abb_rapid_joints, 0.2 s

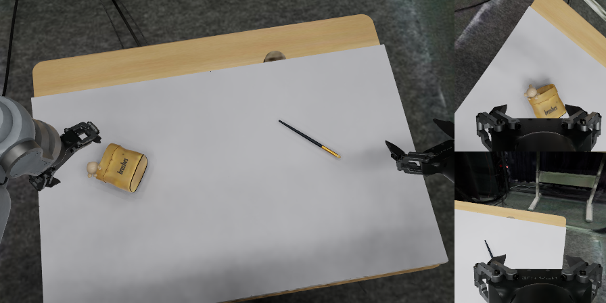R joints -97 59 40 105 22 -23 -19, 420 -339 149, 78 22 -59, 26 -96 -2, 102. L joints 53 -47 -9 -94 -133 34 -79, 466 277 143, 18 -14 -97, 54 -81 21, 102. Camera 97 63 1137, 32 -6 -94, -17 -99 0
T_ROB_R: MoveAbsJ [-96.6,58.6,39.7,105.1,21.6,-22.6,-19.0], vmax, fine, tool0;
T_ROB_R: g_MoveTo 101.8;
T_ROB_L: MoveAbsJ [52.6,-46.7,-8.9,-94.1,-133.3,34.4,-79.1], vmax, fine, tool0;
T_ROB_L: g_MoveTo 101.8;

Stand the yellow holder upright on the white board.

T_ROB_L: MoveAbsJ [44.4,-47.2,-2.9,-86.7,-141.7,29.1,-83.4], vmax, fine, tool0;
